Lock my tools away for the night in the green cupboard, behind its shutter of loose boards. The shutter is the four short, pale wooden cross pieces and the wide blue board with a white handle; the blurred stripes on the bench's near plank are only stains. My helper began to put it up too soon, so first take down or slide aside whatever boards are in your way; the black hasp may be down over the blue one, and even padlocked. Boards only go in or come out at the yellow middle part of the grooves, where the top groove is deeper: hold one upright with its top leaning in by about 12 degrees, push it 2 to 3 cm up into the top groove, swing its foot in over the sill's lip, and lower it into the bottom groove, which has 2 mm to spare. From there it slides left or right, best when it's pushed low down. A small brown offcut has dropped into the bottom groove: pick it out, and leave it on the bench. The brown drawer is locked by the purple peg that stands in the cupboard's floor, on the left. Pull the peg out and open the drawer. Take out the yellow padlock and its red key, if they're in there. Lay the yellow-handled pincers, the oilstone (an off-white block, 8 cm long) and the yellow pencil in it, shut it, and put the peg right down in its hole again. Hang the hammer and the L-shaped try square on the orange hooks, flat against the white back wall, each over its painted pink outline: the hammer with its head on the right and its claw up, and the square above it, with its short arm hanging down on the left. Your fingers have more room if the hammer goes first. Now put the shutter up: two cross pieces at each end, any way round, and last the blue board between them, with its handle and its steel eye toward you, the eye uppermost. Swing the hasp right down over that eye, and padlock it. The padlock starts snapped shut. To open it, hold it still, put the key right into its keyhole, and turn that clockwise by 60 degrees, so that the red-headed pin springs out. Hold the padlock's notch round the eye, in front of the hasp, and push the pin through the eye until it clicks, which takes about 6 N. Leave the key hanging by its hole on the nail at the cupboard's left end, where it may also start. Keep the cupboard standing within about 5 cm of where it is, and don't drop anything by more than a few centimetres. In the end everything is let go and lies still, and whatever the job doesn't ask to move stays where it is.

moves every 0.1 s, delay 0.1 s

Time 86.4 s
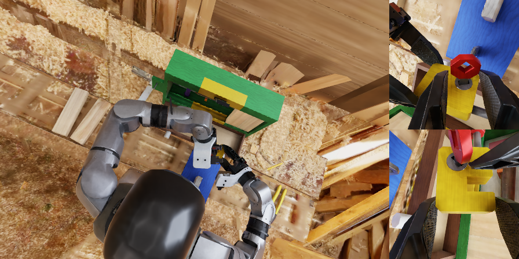C574 R550686276450546574502416554050e562661203 L539681273535588467408538504028e479644293

L499495494499493491490
R501499502 L498492492498494492490
R503500502 L498491490498495491490
R504501502 L498491488497495490490
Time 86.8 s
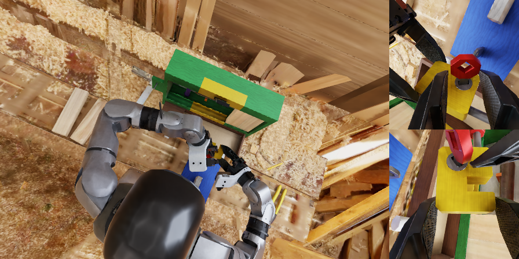C574 R549685276449545573502415553050e562661203 L538681272544585470411545496028e474646293

R504503502 L498490486496496488490
R504503501 L498490485496495488490
R503502501 L498490486496495488490
R503503491495503503490 L489485501498493490490
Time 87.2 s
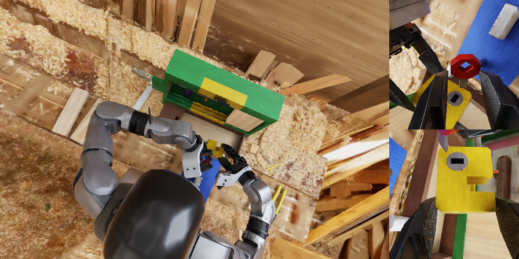C574 R550685277450544575503415552050e562661203 L537680267554578469416553488028e468648292

R506502485492506506490 L477482510499495493490
R507499481491508510490 L468480516499496495490
R504497488495505507490 L480484506498499495490
R506497485493506509490 L486488509497493493490e474501490
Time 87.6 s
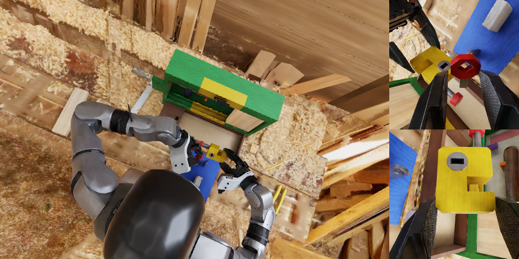C574 R552685272452546575515420559050e562659198 L527675272561575474421557480028e455647290

R509498479490509511490 L489492513495487491490
R511499472487512514490 L488494521494482490490
R511498474487513515490 L493493522495481488490
R511499475487513515490 L496494520494481488490
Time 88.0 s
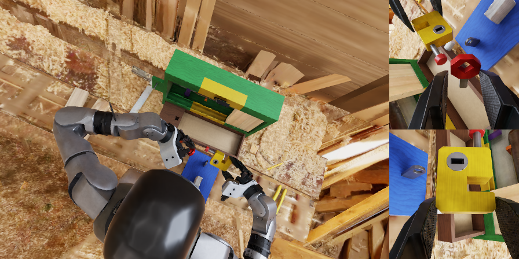C574 R555685265455549574534433565050e561656191 L523675277571567481431562462028e446647286

R512501476487513515490 L496496520494480489490
R512504476487513514490 L496497521494480489490
R513506476487513514490 L495498522494480490490
R513510477486513513490 L494498522494480490490
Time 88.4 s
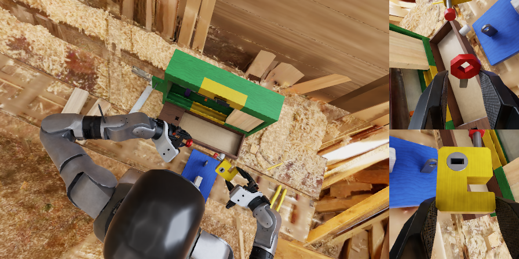C574 R560686257459553574556451567050e559652185 L521676283581558494450564442028e440648281

R513514478486513513490 L494498523494479490490
R514521479485514512490 L493498523494479491490
R514526479484515512490 L492497522494479491490
R514531480483516512490 L491497521494479491490e492509485
